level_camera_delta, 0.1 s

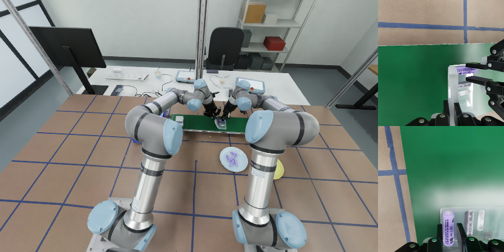R 269 836 805, -24 97 2, -9 0 -100, 21. L 202 803 776, 42 90 -3, 90 -43 -7, 9. Camera 936, 1 75 66, 100 -2 0

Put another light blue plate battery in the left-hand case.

R500485500500500500508 L500500500500500500491
